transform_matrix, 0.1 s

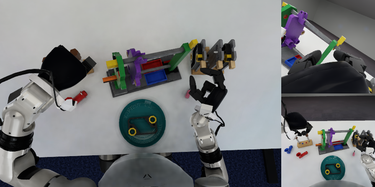R 319 -173 166, 84 54 -4, 49 -74 46, 28, tips -12 63 125, -13 99 122, -48 41 56. L 311 179 231, 31 13 -94, 54 -84 6, 28, tips 9 59 124, 10 95 131, 47 35 55. Camera 155 15 692, 20 -1 -98, -3 -100 1
right matrix: -0.221 0.495 0.841 0.319 0.402 -0.739 0.541 -0.173 0.888 0.458 -0.036 0.166; gripper: 0.028; thumb: -0.012 0.063 0.125; index: -0.013 0.099 0.122; middle: -0.048 0.041 0.056
left matrix: 0.783 0.537 0.312 0.311 0.526 -0.841 0.127 0.179 0.331 0.065 -0.941 0.231; gripper: 0.028; thumb: 0.009 0.059 0.124; index: 0.010 0.095 0.131; middle: 0.047 0.035 0.055

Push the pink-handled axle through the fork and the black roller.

right matrix: -0.255 0.493 0.832 0.312 0.514 -0.659 0.549 -0.180 0.819 0.567 -0.086 0.163; gripper: 0.034; thumb: -0.012 0.064 0.125; index: -0.013 0.098 0.122
left matrix: 0.842 0.441 0.310 0.317 0.437 -0.895 0.086 0.150 0.315 0.063 -0.947 0.244; gripper: 0.003
